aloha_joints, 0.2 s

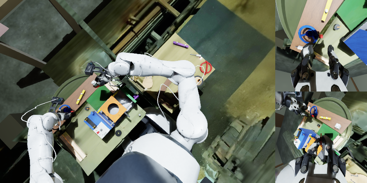R joints -27 -43 33 -93 3 4 55, 503 -91 291, 31 69 -65, 54 -70 -47, 7. L joints -2 -64 18 -53 1 -26 -58, 550 219 167, 8 -12 -99, -79 -61 1, 44. Camera 231 -151 1132, 7 -8 -99, -73 -68 0
[-0.028, -1.113, 0.321, -0.923, 0.016, -0.450, -1.012, 0.36, -0.478, -0.759, 0.575, -1.630, 0.060, 0.077, 0.958, 0.06]

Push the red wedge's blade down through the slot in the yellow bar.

[-0.028, -1.113, 0.321, -0.923, 0.016, -0.450, -1.012, 0.35, -0.456, -0.815, 0.578, -1.632, 0.018, 0.024, 1.074, 0.00]
